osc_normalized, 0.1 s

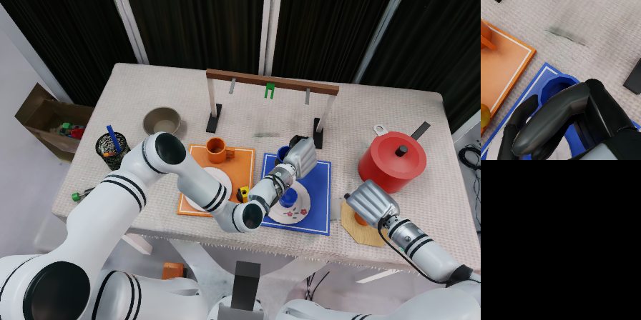R 317 -279 66, 4 -4 -100, 67 74 -1, 60, tips -27 91 126, -40 140 137, -37 79 86, -44 88 62, -63 86 55. L 434 -70 80, 40 29 -87, 57 -82 -2, 57, tips 7 87 125, 25 133 144, 24 83 82, 40 84 70, 57 81 61. Camera 5 1 834, 47 7 -88, 15 -99 0

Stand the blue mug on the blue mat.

[0.000, -0.028, -0.010, 0.003, 0.005, -0.010, -0.30, 0.000, 0.000, 0.000, 0.000, 0.000, 0.000, 0.000, 0.000, 0.000, 0.000, 0.000, 0.000, 0.000, 0.000, 0.000, 0.000, -0.003, -0.004, 0.003, 0.000, -0.004, 0.78, 0.000, 0.000, 0.000, 0.000, 0.000, 0.000, 0.000, 0.000, 0.000, 0.000, 0.000, 0.000, 0.000, 0.000, 0.000]
